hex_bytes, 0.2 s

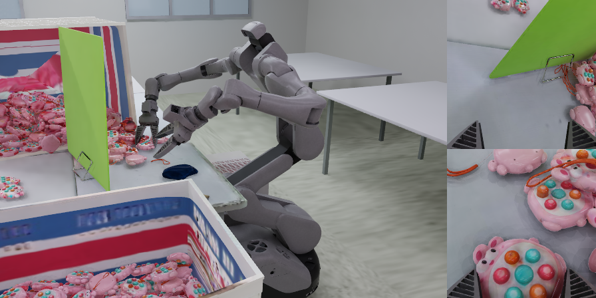R -396 742 2098, -5 77 -64, -100 1 8, 85. L -246 553 1548, -69 63 37, -2 -52 85, 87. Base. Camera 760, 0 34 94, 100 0 0

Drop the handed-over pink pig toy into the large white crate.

810808808806808800A1784583B7F07F580E823442800800800
